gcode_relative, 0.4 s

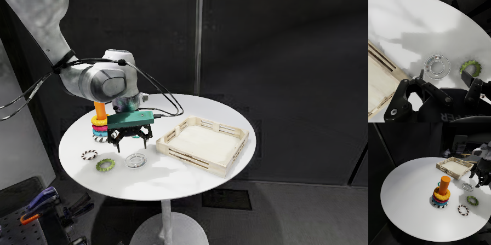R 477 92 69, -2 -3 -100, -88 48 0, 88. Camera 189 -478 520, 61 63 -48, 72 -69 0

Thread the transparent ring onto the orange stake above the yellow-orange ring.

G91 G1 X0.1 Y-0.5 Z-11.5 A-0.2 B0.1 C0.0 S87.6
